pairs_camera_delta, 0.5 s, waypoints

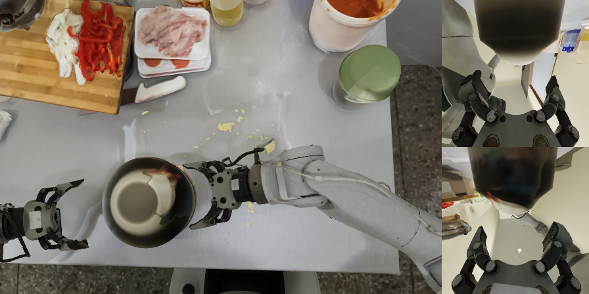R -71 102 691, -91 20 37, 15 98 -16, 120. L -275 135 699, 96 -9 26, -14 -98 15, 120. Camera 855, -7 -13 -99

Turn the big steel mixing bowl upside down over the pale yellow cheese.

R: position x=+15 y=-7 z=-12 rotation rx=+0.8 ry=+0.4 rz=+0.3 grip=+1 | L: position x=-17 y=-2 z=-10 rotation rx=+0.4 ry=-0.7 rz=-0.5 grip=+1
